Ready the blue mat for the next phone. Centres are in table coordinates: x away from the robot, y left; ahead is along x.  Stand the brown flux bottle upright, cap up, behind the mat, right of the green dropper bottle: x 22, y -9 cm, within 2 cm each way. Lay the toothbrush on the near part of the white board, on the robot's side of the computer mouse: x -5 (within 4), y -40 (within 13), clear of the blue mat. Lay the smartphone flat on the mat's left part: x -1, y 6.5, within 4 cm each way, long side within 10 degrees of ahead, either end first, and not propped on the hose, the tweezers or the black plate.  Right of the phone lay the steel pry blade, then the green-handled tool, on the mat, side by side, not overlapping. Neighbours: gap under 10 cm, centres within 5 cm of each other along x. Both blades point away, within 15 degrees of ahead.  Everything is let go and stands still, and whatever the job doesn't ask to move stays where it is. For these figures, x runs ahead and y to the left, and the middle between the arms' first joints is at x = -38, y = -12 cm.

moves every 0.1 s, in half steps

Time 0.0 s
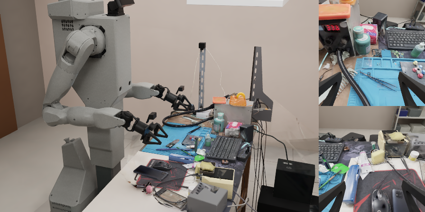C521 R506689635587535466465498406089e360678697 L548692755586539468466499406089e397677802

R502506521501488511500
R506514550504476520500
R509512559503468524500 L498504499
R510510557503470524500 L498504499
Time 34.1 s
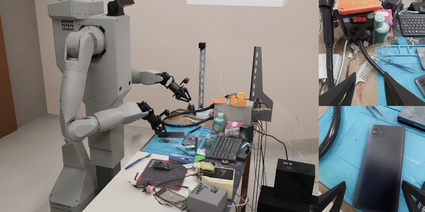C521 R508723732558578523521512403089e392682653 L550688776575559469462500407044e414666845

R469496493509474511500
R481496507506478508500
R486498519502480507500e545484455
R489496530503482505500e554486458
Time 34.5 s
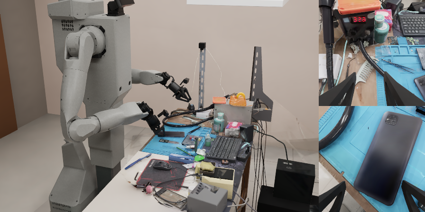C521 R503723735548581534535518408089e396680645 L550688776575559469462500407044e414666845

R496494528505480506500
R504496516501490502500
R506498516
R496502526e536496492
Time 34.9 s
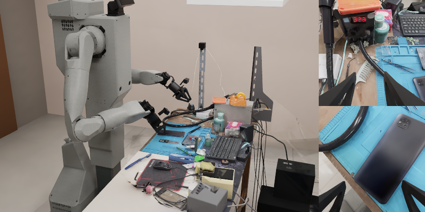C521 R504722739546581537540519410089e403679642 L550688776575559469462500407044e414666845

R494502534e543494488
R498500522501494502500
R508502507
R503502509
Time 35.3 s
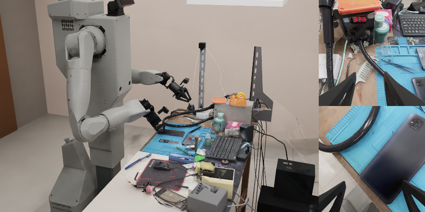C521 R503722744545581539541520411089e408678641 L550688776575559469462500407044e414666845

R500502515e527496493
R498502514e531492486
R500500506
R506502495
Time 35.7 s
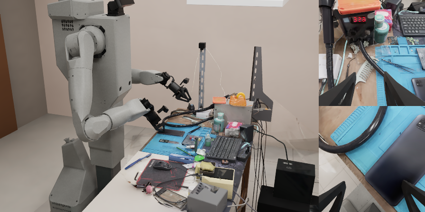C521 R502722747544581539542520412089e412677640 L550688776575559469462500407044e414666845

R498500491
R496494484
R498496487
R499500489e506492487
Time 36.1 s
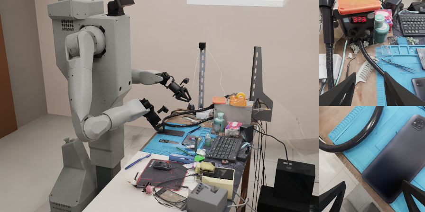C521 R502722745544581539542520411089e412677639 L550688776575559469462500407044e414666845

R499502498e507494490
hold
R502500494
R502500494
